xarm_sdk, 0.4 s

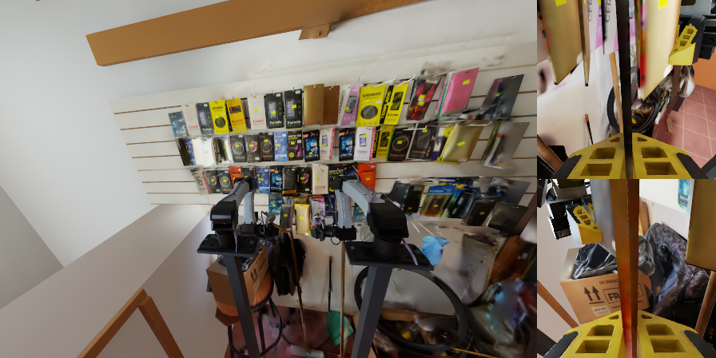R 340 -57 67, 27 93 -24, 93 -32 -20, 5. L 349 108 64, 29 -93 -20, -93 -33 18, 2. Camera -411 1 694, 91 18 -37, 16 -98 -8
right.set_servo_cartesian([340.4, -56.9, 67.0, -140.1, -71.6, 32.6])
right.set_gripper_position(42)
left.set_servo_cartesian([348.7, 108.4, 63.9, 138.8, -74.3, -30.1])
left.set_gripper_position(18)

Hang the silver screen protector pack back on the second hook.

right.set_servo_cartesian([357.4, -60.1, 63.7, -136.4, -73.2, 27.3])
right.set_gripper_position(0)
left.set_servo_cartesian([351.4, 110.2, 64.3, 135.6, -73.2, -26.2])
left.set_gripper_position(0)
